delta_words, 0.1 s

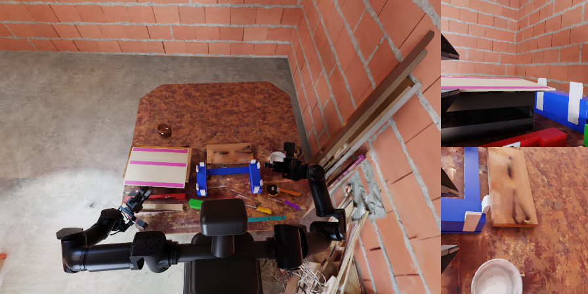R 260 1155 543, -37 80 48, 92 38 8, 56. L -405 1212 423, 56 2 83, 4 100 -5, 34. Camera 1328, -1 87 50, 100 1 0

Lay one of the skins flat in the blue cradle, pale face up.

R right 0 tipaway 0 close 1 L right 1 down 4 away 2 tipleft 1 close 1
